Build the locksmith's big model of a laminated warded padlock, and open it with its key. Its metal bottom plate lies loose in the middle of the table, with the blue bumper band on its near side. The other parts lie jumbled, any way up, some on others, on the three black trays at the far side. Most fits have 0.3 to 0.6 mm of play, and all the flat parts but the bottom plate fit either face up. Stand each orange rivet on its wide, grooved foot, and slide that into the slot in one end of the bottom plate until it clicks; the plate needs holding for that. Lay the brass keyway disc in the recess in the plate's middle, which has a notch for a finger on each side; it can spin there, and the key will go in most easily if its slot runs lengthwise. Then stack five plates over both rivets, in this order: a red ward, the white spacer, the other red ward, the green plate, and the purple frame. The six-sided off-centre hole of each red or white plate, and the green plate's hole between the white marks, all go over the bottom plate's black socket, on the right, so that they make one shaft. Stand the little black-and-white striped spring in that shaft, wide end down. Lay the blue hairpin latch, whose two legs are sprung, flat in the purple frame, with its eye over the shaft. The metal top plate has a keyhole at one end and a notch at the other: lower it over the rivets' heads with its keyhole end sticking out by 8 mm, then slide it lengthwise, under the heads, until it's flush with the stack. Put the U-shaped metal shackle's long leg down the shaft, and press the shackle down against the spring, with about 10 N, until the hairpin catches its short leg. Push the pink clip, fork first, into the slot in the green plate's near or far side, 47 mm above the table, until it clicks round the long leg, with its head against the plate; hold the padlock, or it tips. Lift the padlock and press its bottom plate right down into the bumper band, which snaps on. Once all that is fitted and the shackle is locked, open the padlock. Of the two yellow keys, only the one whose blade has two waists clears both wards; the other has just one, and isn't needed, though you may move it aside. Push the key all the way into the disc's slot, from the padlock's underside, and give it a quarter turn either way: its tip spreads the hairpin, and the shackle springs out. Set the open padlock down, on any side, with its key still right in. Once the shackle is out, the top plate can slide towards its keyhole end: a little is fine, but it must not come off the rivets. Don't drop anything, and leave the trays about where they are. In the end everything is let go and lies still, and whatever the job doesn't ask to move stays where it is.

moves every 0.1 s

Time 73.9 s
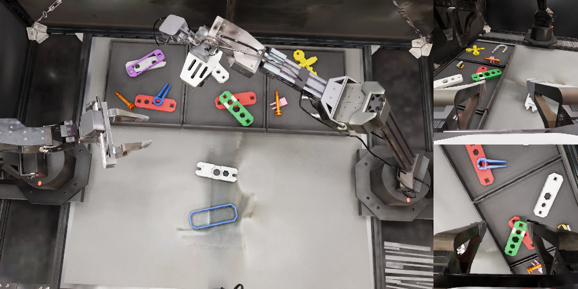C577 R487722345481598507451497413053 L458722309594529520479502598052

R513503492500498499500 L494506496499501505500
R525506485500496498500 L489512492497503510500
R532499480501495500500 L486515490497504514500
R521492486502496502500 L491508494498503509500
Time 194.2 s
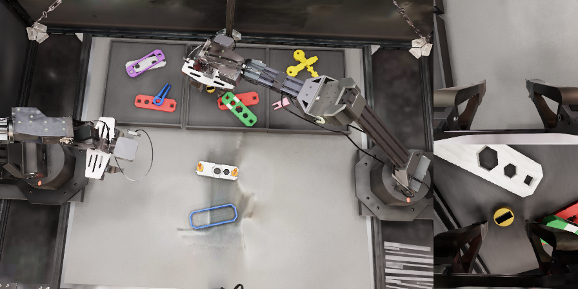C577 R493766351503600498407504536049 L438749299532595496517499599051

R497459501 L522503524499495503500
R506464496502500503500 L522503524499496503500
R515470489502500503500 L526504527500497503500
R522471484502500503500 L529505532500495504500
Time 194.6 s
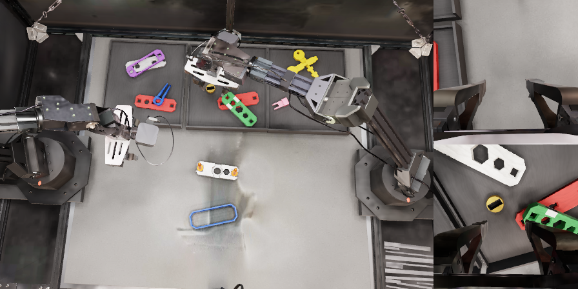C577 R497758348502600498407503536049 L446751307526596496512501599051

R517478487 L521504524500496502500
R520483486 L522502525500497502500
R526487483 L525503528500497503500
R529487480 L527504532500495504500
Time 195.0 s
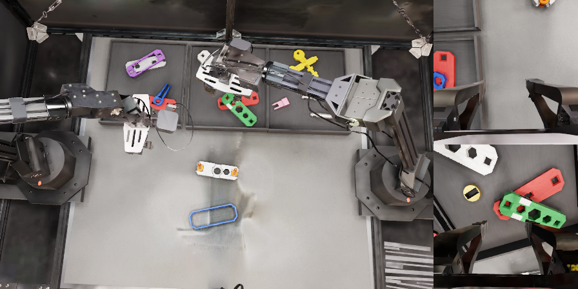C577 R505755341502600499406502535049 L455754316521598497508501600051

R521489486 L520502525501496502500
R522491485 L520502525501496503500
R525491483 L524501528500496503500
R529491480 L527502533500495504500
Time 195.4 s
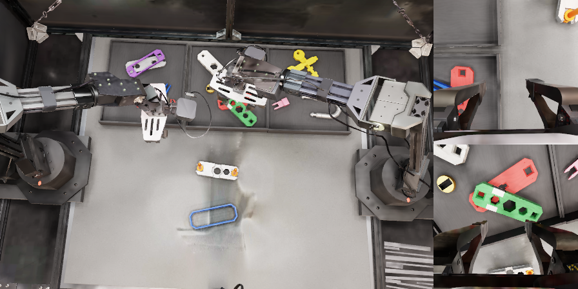C577 R513753334501600499407502536049 L463756324516599498505502600051

R521492485 L519500526500496503500
R523493485 L520500526501496502500
R527495482 L523500528501496503500
R530494480 L527501533501495503500
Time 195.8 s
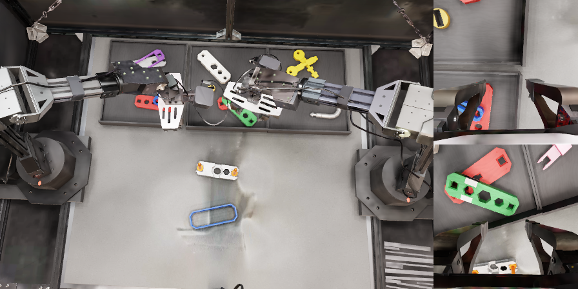C577 R522752327501600499407501536049 L472758332511599498501502600051

R523495485 L520499526501496502500
R523496485 L520498526501495502500
R527496483 L524498529501495503500
R530496479 L527498533501495503500
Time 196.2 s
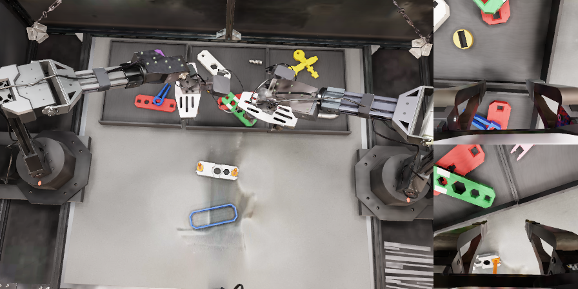C577 R530750320500600499407501536049 L480761340506600499497501600051

R523497485 L519496526501496502500
R523498485 L520496527502496502500
R527498483 L524495530502496502500
R530497479 L527496533502495502500
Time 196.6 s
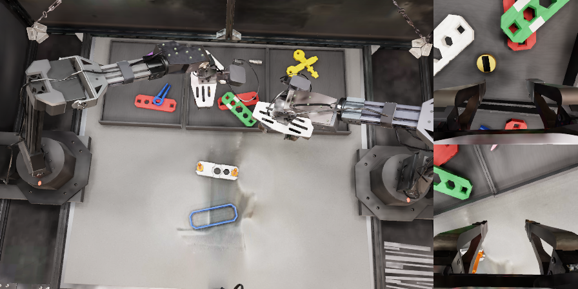C577 R539749313500600500407500536049 L488763348501600500493500600051

R523499484 L520493527502495501500
R525500484 L510491517502497500500
R530500481 L504488509
R534499477 L502488507
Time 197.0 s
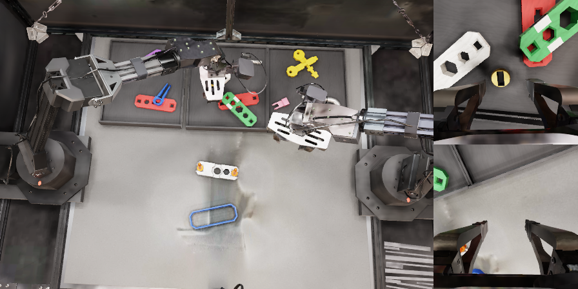C577 R547748306499600500407500536049 L492765352498600500491500600051

R535499476 L502487505
R535500476 L502487505
R533500478 L501488504
R525502485 L501487505
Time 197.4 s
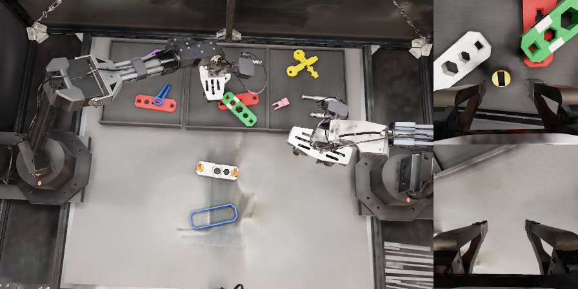C577 R558746297498600500407499535049 L492764353498600500490499600051

R520503489 L502488504
R519503489 L501490503
R518503489 L500495501
R516503491 L500497500
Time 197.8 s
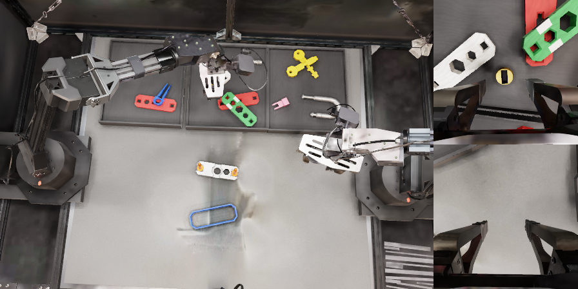C577 R563746292498600500407498535049 L492762354500600502490499599051

R513503494
R512504495499500497500
R510504496500500497500
R510504496500501497500
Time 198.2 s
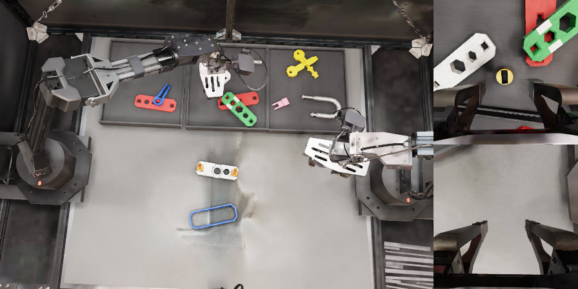C577 R566746290498600500407498535049 L492761354500600502490498599051

R510504495500500497500
R510504496500500497500
R507504498500500497500
R504504500500501497500
